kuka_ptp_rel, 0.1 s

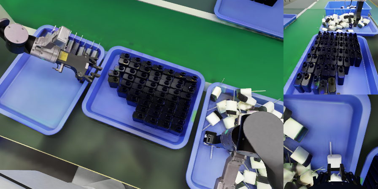R joints 51 77 -67 -116 -32 -53 70, 315 -312 71, 6 0 -100, -6 100 0, 20. L joints -23 51 31 -91 -25 14 -64, 418 139 104, 14 -83 -55, -99 -15 -2, 21. Camera 156 -113 763, 33 11 -94, 32 -95 0

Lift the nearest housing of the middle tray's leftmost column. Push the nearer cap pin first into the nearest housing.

R: PTP_REL {A1 -0.26, A2 0.10, A3 -0.12, A4 0.62, A5 -0.34, A6 -1.21, A7 -0.83}
R: GRIP(10.6)
L: PTP_REL {A1 0.90, A2 -1.11, A3 0.01, A4 1.55, A5 -1.18, A6 -2.41, A7 0.47}
L: GRIP(14.8)
